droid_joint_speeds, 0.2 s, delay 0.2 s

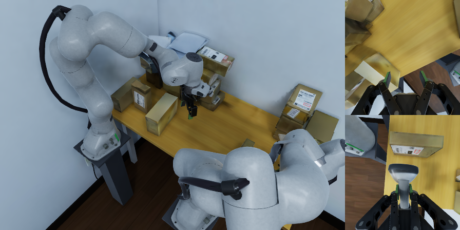R joints 25 -42 -77 -152 -30 119 -119, 251 -521 150, -3 36 -93, 99 12 2, 32. L joints -18 -10 -30 -145 -7 134 -11, 293 -16 185, -1 3 -100, -52 -86 -2, 88. Camera -408 -445 1113, 52 39 -76, 60 -80 0

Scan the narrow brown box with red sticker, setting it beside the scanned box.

[0.00, 0.00, 0.00, 0.00, 0.00, 0.00, 0.00, 1.00, 0.07, -0.27, 0.12, -0.25, -0.09, -0.02, -0.17, 0.00]
